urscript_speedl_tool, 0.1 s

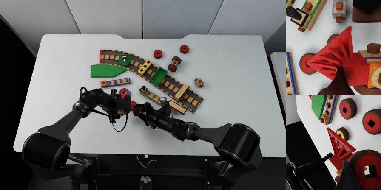R -19 839 255, -71 51 49, 24 83 -51, 51. L -105 837 267, 32 93 17, -2 19 -98, 58. Camera 954, 0 93 37, 100 0 0

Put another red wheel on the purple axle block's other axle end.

speedl(in_tool([0.005, 0.001, -0.009, 0.00, 0.00, 0.00]), a=5) # right
rq_move(164) # right
speedl(in_tool([0.004, 0.011, -0.002, 0.00, 0.00, 0.00]), a=5) # left
rq_move(148) # left
